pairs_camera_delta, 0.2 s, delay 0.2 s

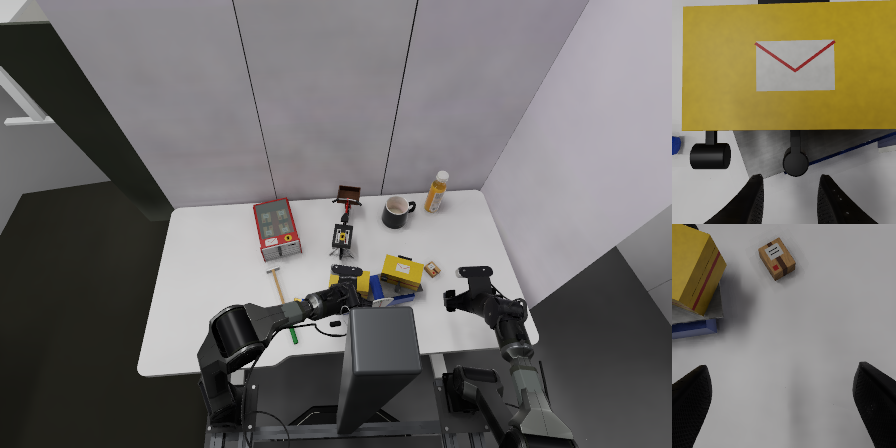R 343 195 942, -5 4 100, 100 -5 5, 82. L 28 223 999, 4 25 97, 99 14 -8, 30. Camera 1072, 0 -55 -84

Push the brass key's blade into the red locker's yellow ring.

R: position x=+0 y=+0 z=+0 grip=+1 | L: position x=+1 y=-3 z=-5 rotation rx=+0.1 ry=+0.2 rz=-0.2
